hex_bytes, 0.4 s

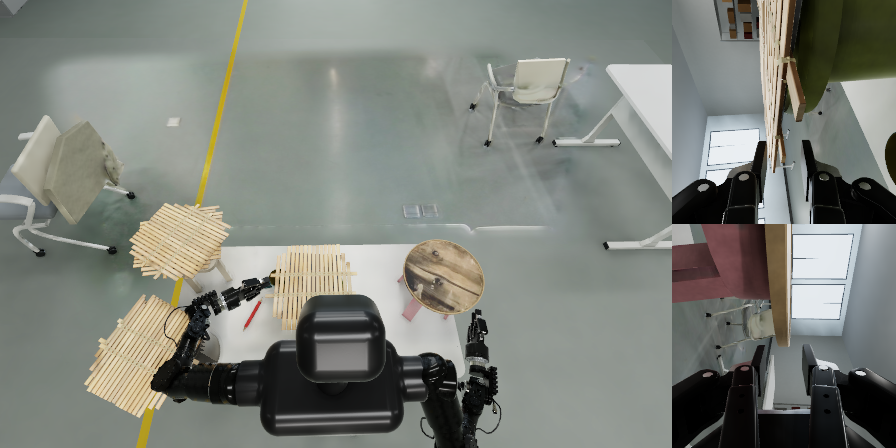R 524 1180 347, 23 5 97, 1 -100 5, 31. L -241 1170 462, 84 16 53, -13 99 -8, 28. Camera 1431, 1 85 52, 100 -2 0

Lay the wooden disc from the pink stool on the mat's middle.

800800800800800800A2A79D7EA7597C580F813B00
